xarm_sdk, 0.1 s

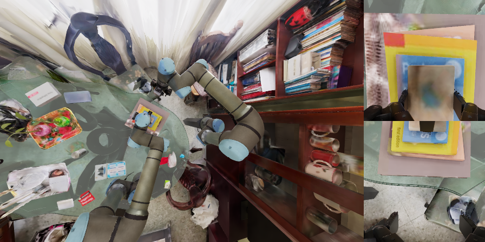R 498 -188 198, -7 15 -99, 90 43 0, 87. L 398 18 101, 0 0 -100, 40 -92 0, 64. Camera 367 -52 996, -17 -16 -97, -59 -77 23
right.set_servo_cartesian([498.0, -188.0, 198.2, -179.9, -9.9, 115.4])
right.set_gripper_position(844)
left.set_servo_cartesian([398.3, 18.1, 100.9, -179.9, -0.2, 23.7])
left.set_gripper_position(625)

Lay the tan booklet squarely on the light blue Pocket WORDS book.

right.set_servo_cartesian([498.0, -188.0, 198.1, -179.9, -9.9, 115.4])
right.set_gripper_position(850)
left.set_servo_cartesian([397.5, 18.7, 96.9, -179.9, -0.2, 23.6])
left.set_gripper_position(421)
